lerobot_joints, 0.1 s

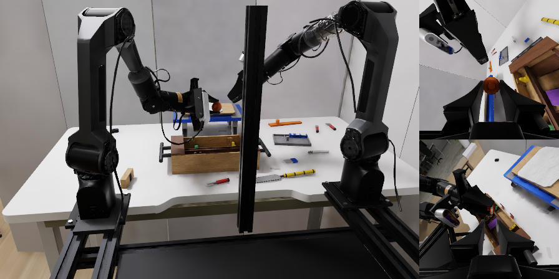R joints 19 94 -64 54 53 -56, 306 -51 209, 10 74 -67, 72 -51 -47, 22. L joints -26 104 -40 50 -53 37, 318 1 175, 41 -87 -26, -54 -1 -84, 32. Camera -617 126 475, 91 -10 -40, -11 -99 0
{"right_j1.pos": 19.0, "right_j2.pos": 94.1, "right_j3.pos": -63.7, "right_j4.pos": 54.2, "right_j5.pos": 52.6, "right_j6.pos": -55.9, "right_grip.pos": 22, "left_j1.pos": -26.0, "left_j2.pos": 104.4, "left_j3.pos": -40.4, "left_j4.pos": 49.7, "left_j5.pos": -52.8, "left_j6.pos": 36.9, "left_grip.pos": 32}

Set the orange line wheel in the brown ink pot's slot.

{"right_j1.pos": 19.6, "right_j2.pos": 95.8, "right_j3.pos": -64.7, "right_j4.pos": 54.4, "right_j5.pos": 52.3, "right_j6.pos": -55.9, "right_grip.pos": 22, "left_j1.pos": -26.0, "left_j2.pos": 104.4, "left_j3.pos": -40.4, "left_j4.pos": 49.7, "left_j5.pos": -52.8, "left_j6.pos": 36.9, "left_grip.pos": 0}
